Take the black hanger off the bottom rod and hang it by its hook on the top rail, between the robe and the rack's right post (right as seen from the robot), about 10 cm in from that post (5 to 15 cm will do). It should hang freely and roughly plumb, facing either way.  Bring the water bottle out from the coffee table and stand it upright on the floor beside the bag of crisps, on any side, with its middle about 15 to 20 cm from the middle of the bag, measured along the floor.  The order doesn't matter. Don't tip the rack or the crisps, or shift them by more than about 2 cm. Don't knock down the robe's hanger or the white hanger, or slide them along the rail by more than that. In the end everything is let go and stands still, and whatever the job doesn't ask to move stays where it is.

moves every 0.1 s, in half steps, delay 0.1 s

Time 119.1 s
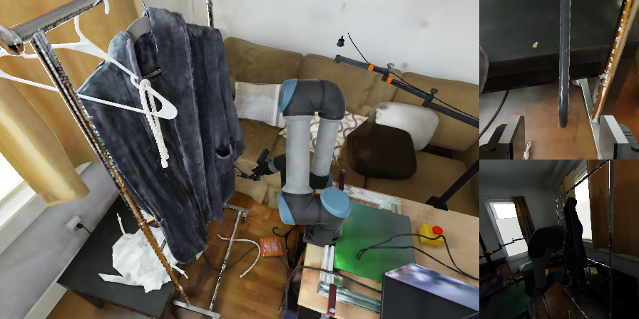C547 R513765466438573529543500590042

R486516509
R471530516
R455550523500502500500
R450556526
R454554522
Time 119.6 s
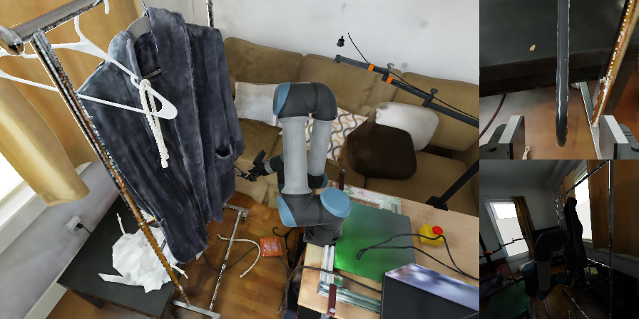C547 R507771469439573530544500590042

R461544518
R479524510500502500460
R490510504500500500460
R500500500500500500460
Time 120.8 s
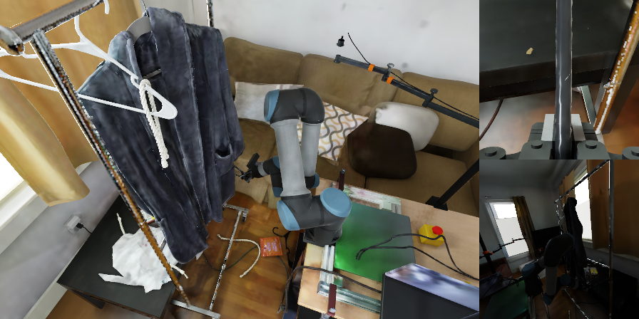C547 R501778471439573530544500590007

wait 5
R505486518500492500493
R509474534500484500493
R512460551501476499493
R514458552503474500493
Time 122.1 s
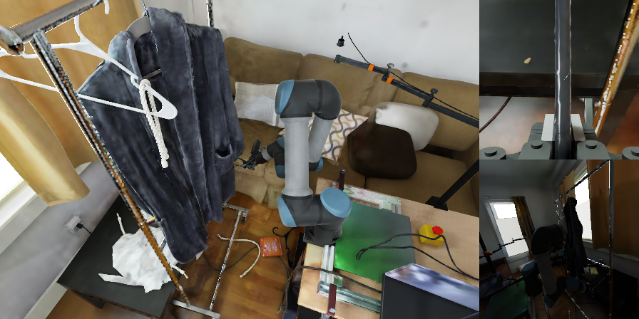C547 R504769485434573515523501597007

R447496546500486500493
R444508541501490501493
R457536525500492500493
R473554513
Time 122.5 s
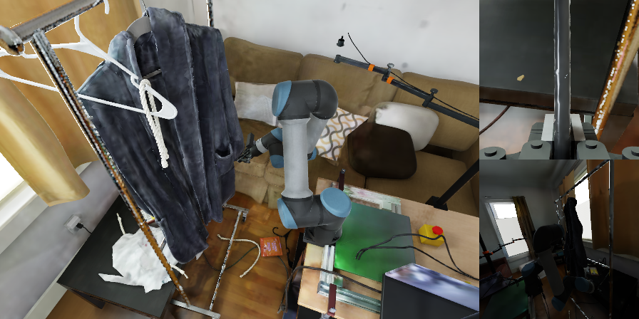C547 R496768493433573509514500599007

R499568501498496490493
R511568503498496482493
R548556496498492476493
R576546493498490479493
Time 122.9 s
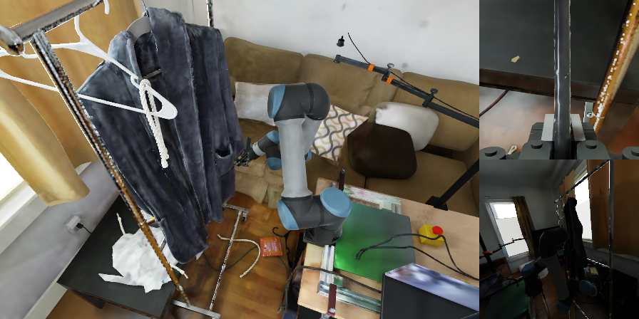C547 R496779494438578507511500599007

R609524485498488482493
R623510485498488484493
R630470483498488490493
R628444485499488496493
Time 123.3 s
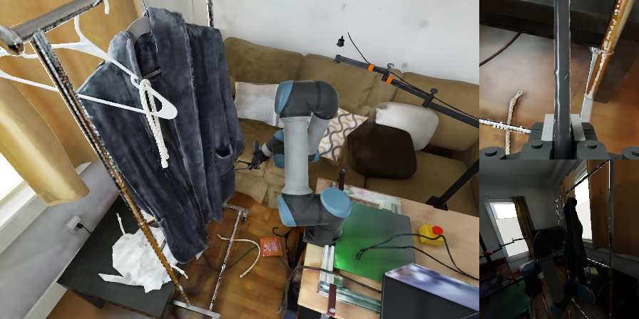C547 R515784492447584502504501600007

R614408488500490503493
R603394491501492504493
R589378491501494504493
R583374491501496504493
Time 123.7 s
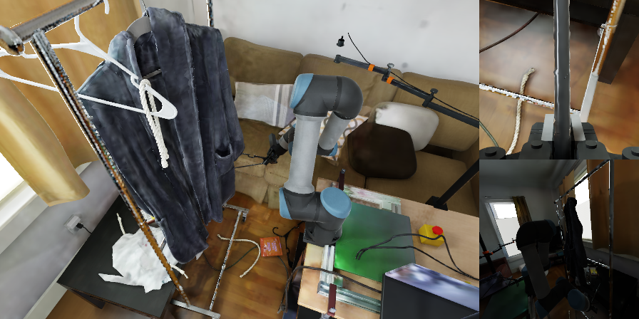C547 R535768490446584498498501600007

R579370490501496504493
R578368491501496504493
R573366493
R571364493501496501493
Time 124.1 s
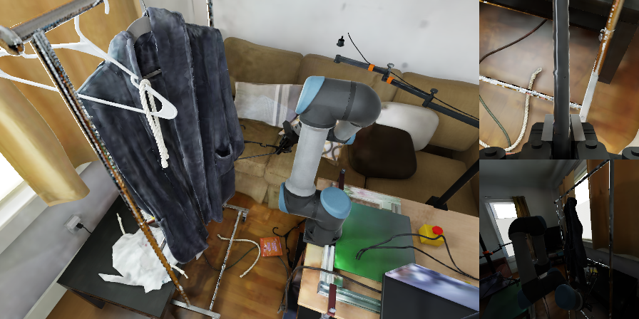C547 R550745488444583497496501600007

R559360493
R549356492501498501493
R514356494501502504493
R489356497501504504493
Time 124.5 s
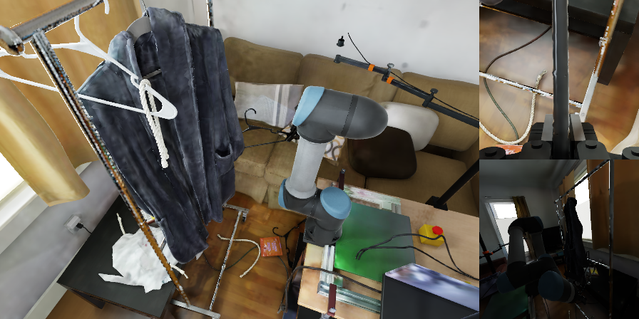C547 R559720487443582496494501600007

R453360499501506504493
R438362501500508503493
R424368501501508504493
R421370502501508504493
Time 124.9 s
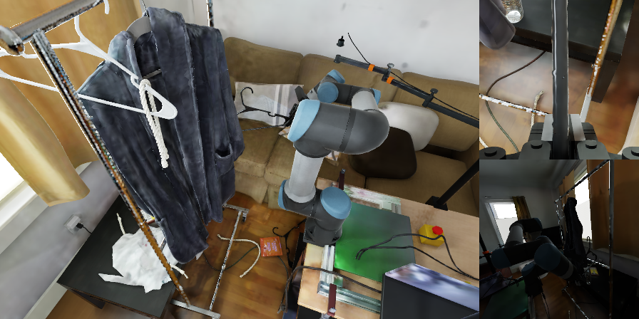C547 R554698487441580498498501600007

R418370499501508504493
R418370499500508503493
R418372499500508503493
R419374497500508503493
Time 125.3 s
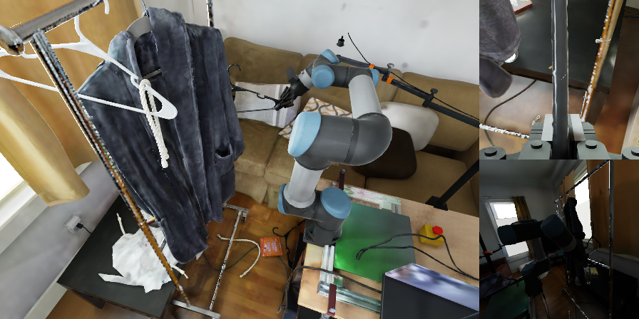C547 R538672487439579502504500600007

R421376496500508503493
R424378496501508501493
R428386494501506501493
R431392494500506500493
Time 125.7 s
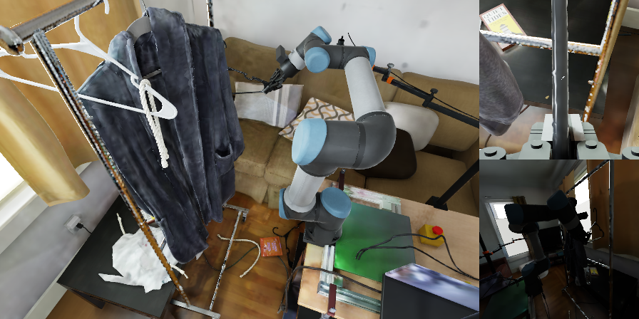C547 R524650487438578505509500600007

R445416494499506501493
R456436497
R477470498
R489486500
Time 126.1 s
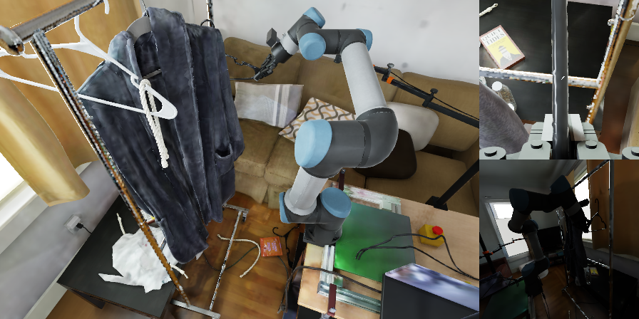C547 R514635486438578507512500599007

hold
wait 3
R487480499
R474458498500504500493
R453426497500506500493
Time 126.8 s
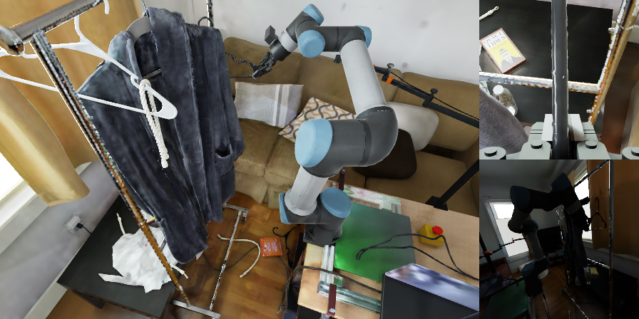C547 R513632486438578507512501599007

R443410495501508501493
R436398497501508501493
R438398496501508501493
R443404495499508501493
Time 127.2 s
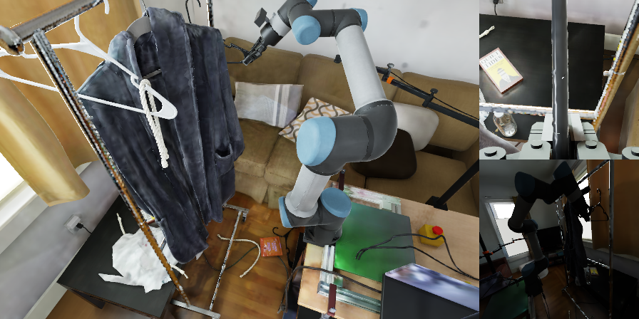C547 R502616485437577511517500599007

R448410494499506501493
R453416494500506503493
R453416494501506501493
R463418492501508501493
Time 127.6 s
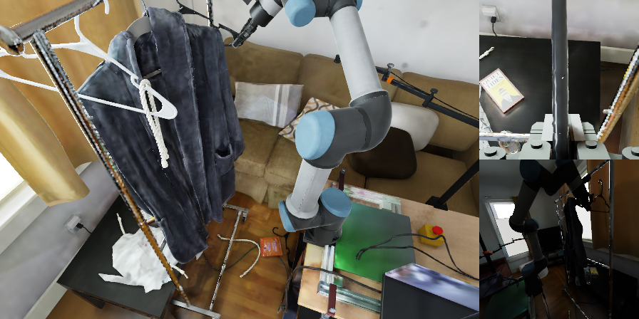C547 R493600484437576513521500598007

R469418492500508503493
R488420489503506506493
R503422486502506507493
R521428487503504506493
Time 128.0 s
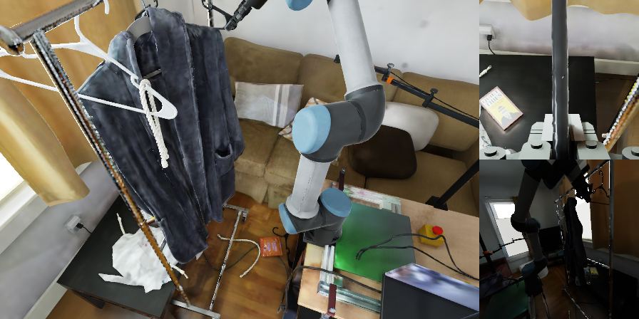C547 R488585482436575517525500597007

R530432490
R548456488
R562478485
R562510485
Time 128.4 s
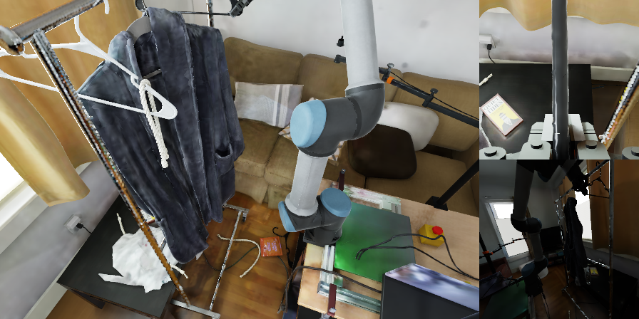C547 R494574480435573518526500596007

R555524486
R532544489
R518550495
R504546499
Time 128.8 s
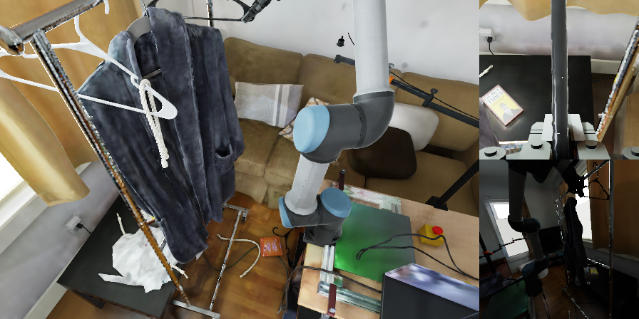C547 R503580478435574518526500596007

R504536499
R503520497
R503508497
hold
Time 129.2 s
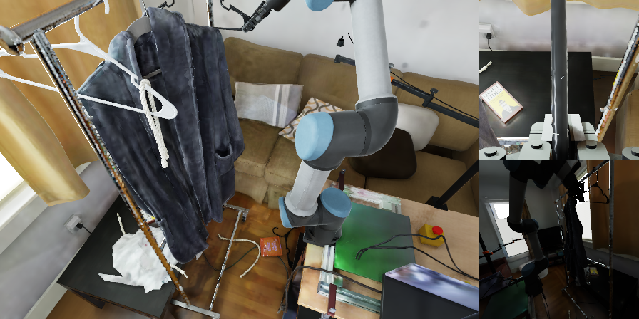C547 R503586478435573518526500596007

hold
hold
R501498499500500500524
R500498500500500500524
R500500500500500500524
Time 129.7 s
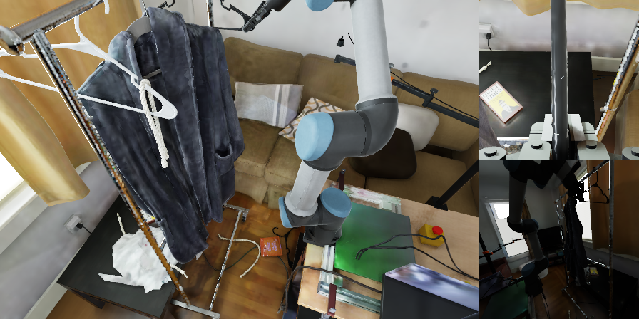C547 R503586478435573518526500596013

R500500500500500500513
hold
hold
hold
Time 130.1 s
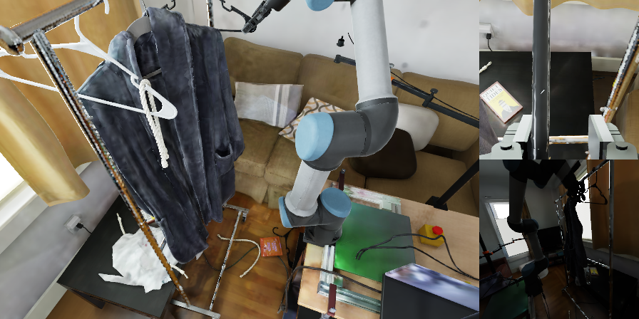C547 R503585477435573518526500596031

hold
hold
hold
hold
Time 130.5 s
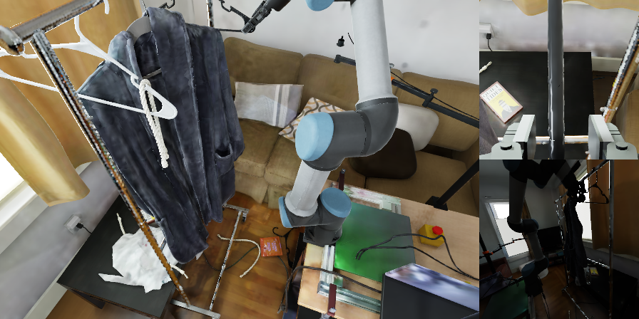C547 R503585477435573518526500596031

hold
hold
hold
hold
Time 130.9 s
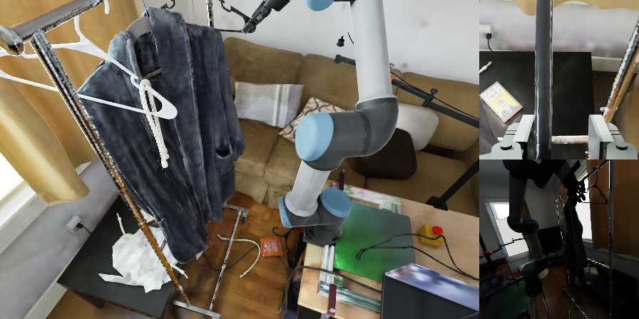C547 R503585478435573518526500596031

hold
hold
hold
hold
R523502494500500500530
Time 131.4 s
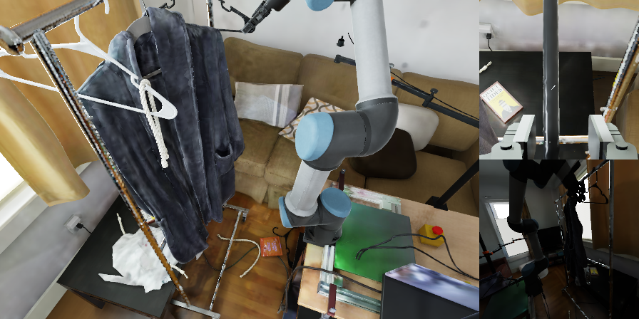C547 R503585478435573518526500596031

R546504489500500500530
R563532486500498503529
R562560490501494504517
R545604499502486507505
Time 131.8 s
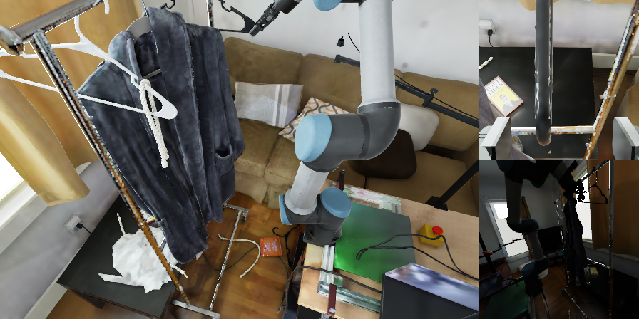C547 R510587476434573518526500597056

R528628508502482507500
R507648515503480508500
R500648517503482508500
R492650520504482510500
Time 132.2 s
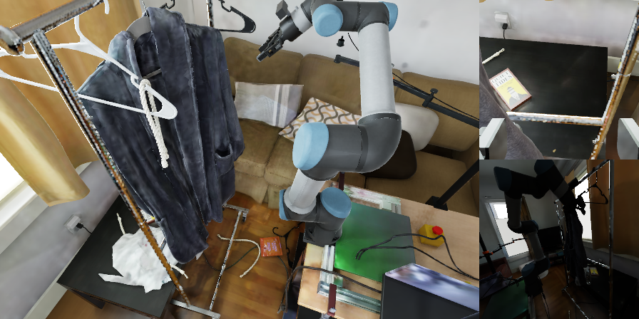C547 R516612478429570510515500599061

R490650519503482508500
R488650521506482508500
R486648520506482508500
R483650523504482510500
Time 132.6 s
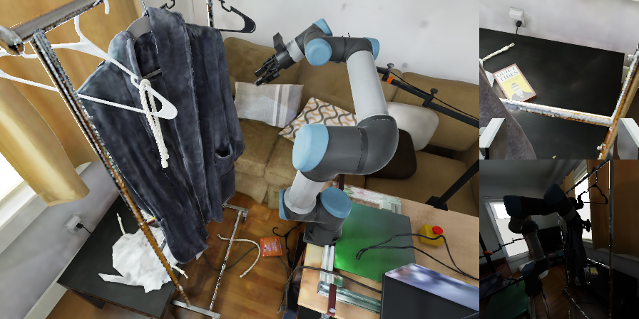C547 R514636481425566504505499600061

R481650520503482508500
R479650522503484508500
R478650520503484508500
R475652523503484508500
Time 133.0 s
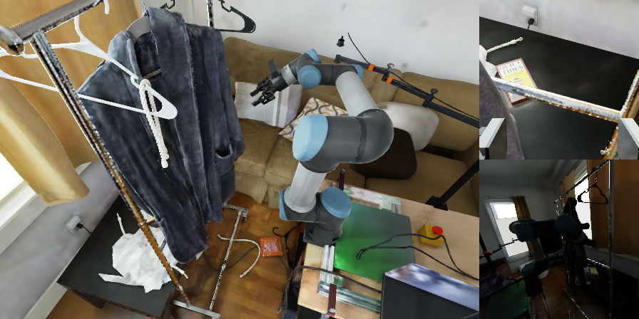C547 R511666486421561497493496600061

R474652522503482508500
R471652522504482507500
R468650519502484507500
R464650515502484507500
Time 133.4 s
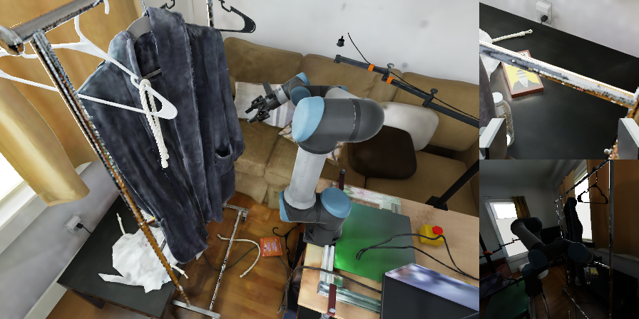C547 R506693491419557490483493598061

R459648511500484508500
R450646500502482507500
R440642490499480507500
R430638477499480507500
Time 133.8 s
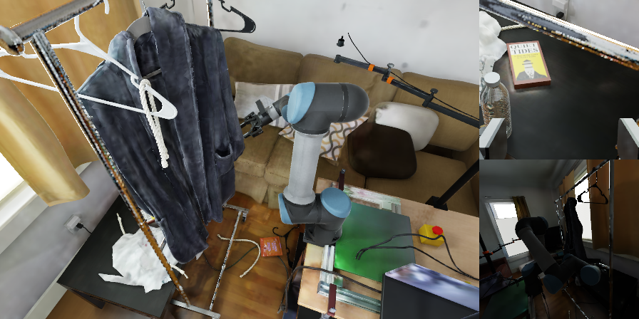C547 R498719493418554482473491596061

R424634472497480509500
R420626465497480509500
R419622461496478507500
R416610458496478507500
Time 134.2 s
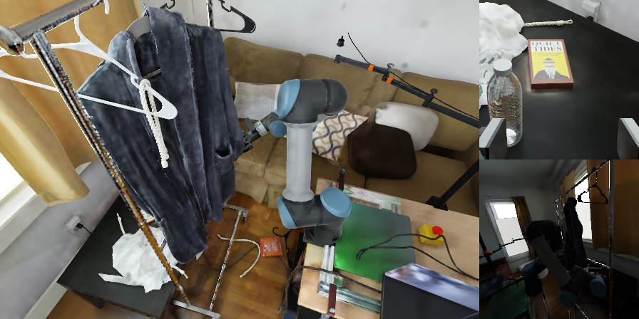C547 R485743488418549470462491592061

R416604458497478506500
R416590458499480504500
R416582458497480503500
R417570459497480503500
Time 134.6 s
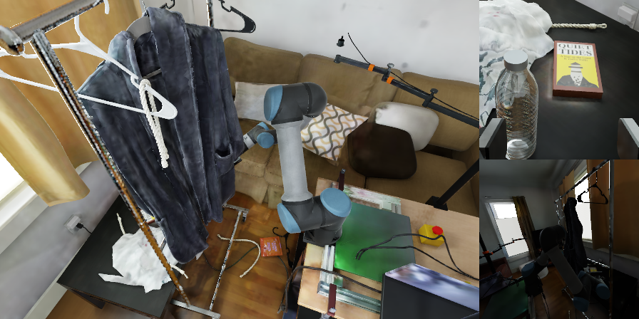C547 R470761480421546459450492586061

R419564461497480503500
R424556458497482500500
R428550456497482500500
R443538456497484497500
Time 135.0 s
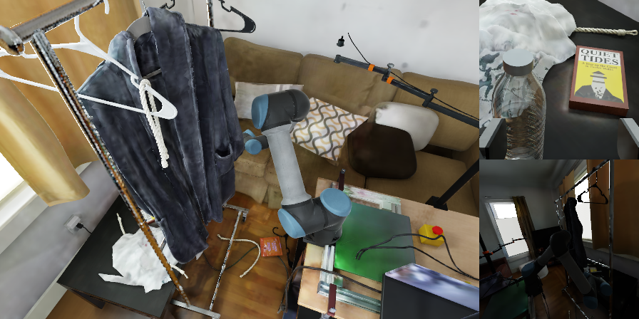C547 R455772473426544449440493580061

R451530459499484499500
R474516472499492499500
R490508487
R501502499
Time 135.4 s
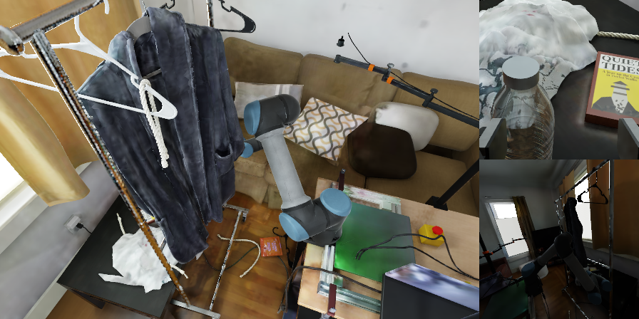C547 R448777467431544443434494575061

hold
hold
R488508480499496499500
R478512462499492499500
R466518443496486499500
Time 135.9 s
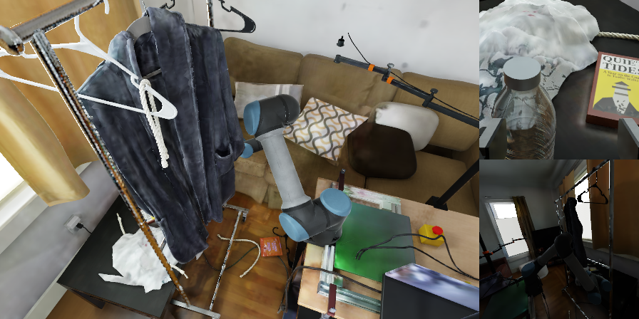C547 R447778466432544442433494574061

R462518436496484499500
R465518436496484496500
R471516441497484494500
R481512451497486494500
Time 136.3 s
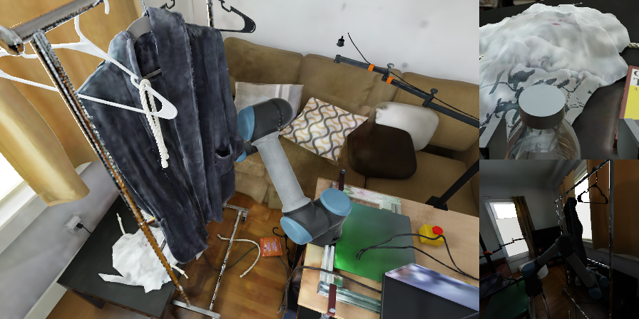C547 R441781455438544435427497568061

R482510458496486496500
R491506475497492497500
R496504490
R501502499500500500460
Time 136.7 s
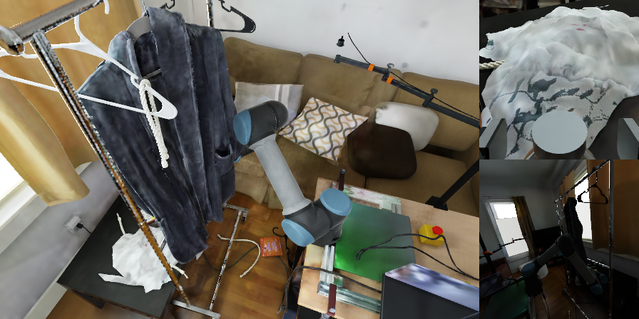C547 R438782448444544430422500563061

R501502499500500500460
R501502499500500500460
R500502500500500500460
R501502499500500500470
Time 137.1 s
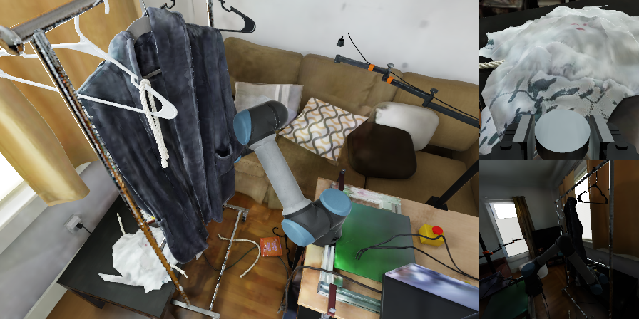C547 R438782448444544430422500562030

R500500500500500500471
R501500499500500500472
R500500500500500500472
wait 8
R506488514500504500490
R510476530500510500490
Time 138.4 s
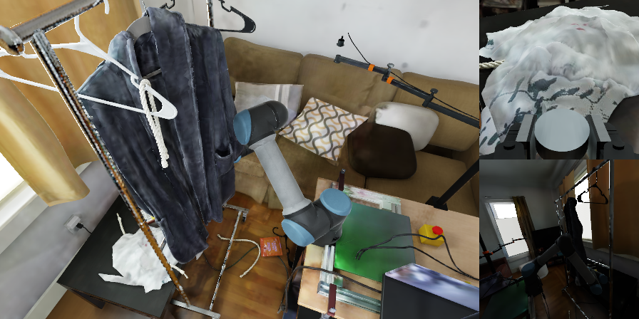C547 R438782448444544430422500563028

R521466545500516500490
R525462552499518501490
R535462556501522501490
R541464559501524501490
